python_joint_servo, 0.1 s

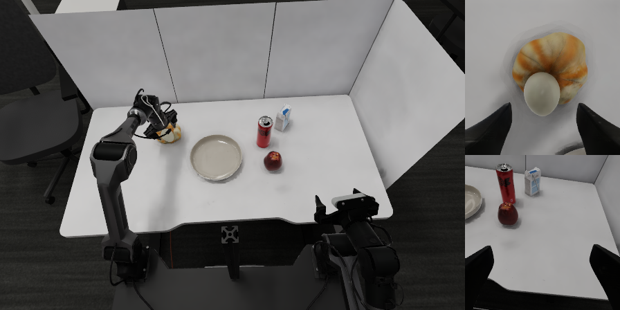R joints 4 -3 -26 2 60 -9, 109 -301 240, 88 7 -48, 12 -99 8, 100. L joints -7 123 -98 1 56 -48, 478 254 80, 22 -2 -98, 65 -74 16, 67. Camera -185 -24 953, 53 1 -85, -2 -100 -3
right.servo_j([0.070, -0.053, -0.450, 0.041, 1.046, -0.149])
right.gripper.move(0.100)
left.servo_j([-0.125, 2.141, -1.708, 0.014, 0.978, -0.846])
left.gripper.move(0.067)

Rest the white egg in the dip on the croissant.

left.servo_j([-0.121, 2.162, -1.705, 0.014, 0.962, -0.862])
